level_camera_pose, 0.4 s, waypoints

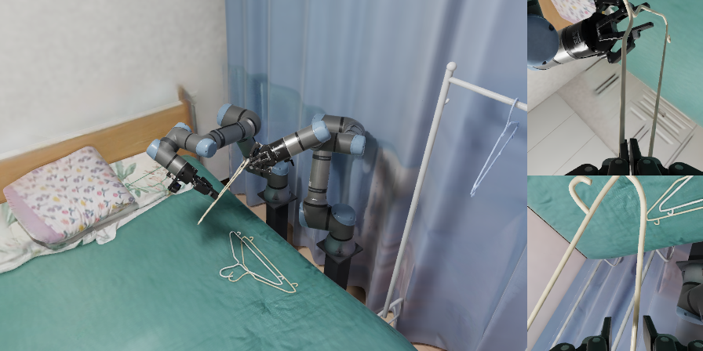R -195 1136 1447, 79 55 -29, 5 41 91, 30. L -68 935 1360, -90 42 -11, 40 71 -58, 5. Camera 1598, 0 58 81, 100 0 0
R451784612579555471505541591030 L483734590410542489540571442005

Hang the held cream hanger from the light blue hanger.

R445780614579555471505541591030 L483734590410542489540571442000
